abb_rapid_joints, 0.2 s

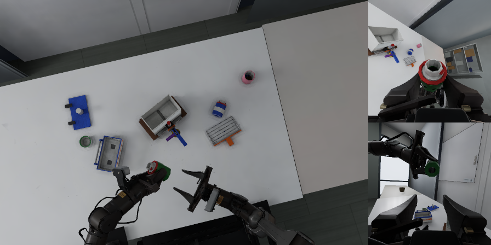R joints 43 67 -16 -16 -64 6, 217 -47 314, 57 78 27, 79 -60 8, 61. L joints -34 71 -78 -40 45 -25, 264 14 404, 45 -80 -40, -19 -53 83, 48. Camera 237 -64 1499, 15 -3 -99, -22 -98 0
T_ROB_R: MoveAbsJ [43.3,66.6,-15.8,-15.6,-64.1,6.2], vmax, fine, tool0;
T_ROB_R: g_MoveTo 61.3;
T_ROB_L: MoveAbsJ [-33.7,70.7,-78.0,-40.4,44.6,-25.2], vmax, fine, tool0;
T_ROB_L: g_MoveTo 47.6;

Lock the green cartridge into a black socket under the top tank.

T_ROB_R: MoveAbsJ [45.9,65.9,-19.8,-9.8,-66.1,4.8], vmax, fine, tool0;
T_ROB_R: g_MoveTo 61.5;
T_ROB_L: MoveAbsJ [-30.8,72.6,-80.8,-46.3,48.1,-25.2], vmax, fine, tool0;
T_ROB_L: g_MoveTo 36.5;
